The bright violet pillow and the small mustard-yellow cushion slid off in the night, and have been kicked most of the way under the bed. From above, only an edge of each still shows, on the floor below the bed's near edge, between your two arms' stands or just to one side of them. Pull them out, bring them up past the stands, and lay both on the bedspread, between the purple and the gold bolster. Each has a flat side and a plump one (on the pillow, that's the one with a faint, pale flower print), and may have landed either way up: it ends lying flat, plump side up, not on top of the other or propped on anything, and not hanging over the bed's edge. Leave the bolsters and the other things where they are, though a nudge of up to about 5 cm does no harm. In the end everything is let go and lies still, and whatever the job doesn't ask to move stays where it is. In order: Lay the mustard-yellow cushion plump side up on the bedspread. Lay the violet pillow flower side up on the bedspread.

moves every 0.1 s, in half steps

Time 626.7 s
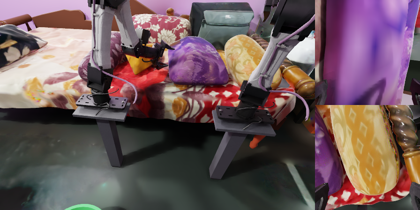C540 R617537421519586548593499464088 L520592460588532535531405510089

L492496485510508495500
L472486479510508495500
L453472473510508497500
L441458472512508499500
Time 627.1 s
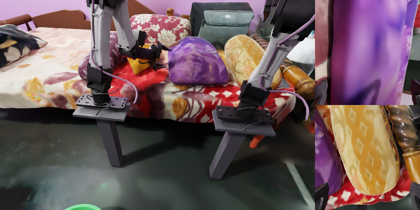C540 R617537421519586548593499464088 L514591458588530537529405509089

L450432483517506504500
L463428490515506513500
L465438495512502521500
L464452500507500527500
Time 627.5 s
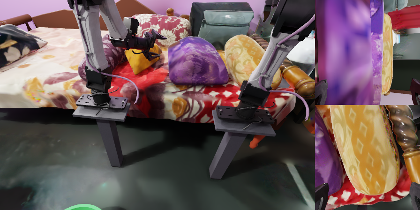C540 R617537421519586548593499464088 L507576460587527542531405497089

L450472505503496534500
L441490508500492540500
L432502505496492543500
L430508501494492543500
